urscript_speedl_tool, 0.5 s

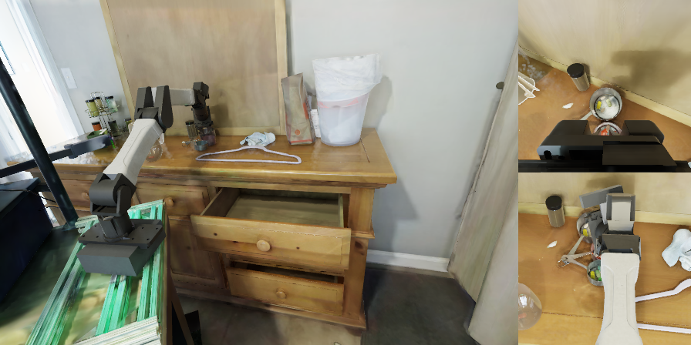R -287 326 1154, -16 61 77, 98 0 19, 16. Camera 385, -4 44 90, 100 10 0

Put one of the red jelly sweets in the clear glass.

speedl(in_tool([-0.020, -0.001, 0.013, 0.01, -0.03, 0.01]), a=5)
rq_move(202)
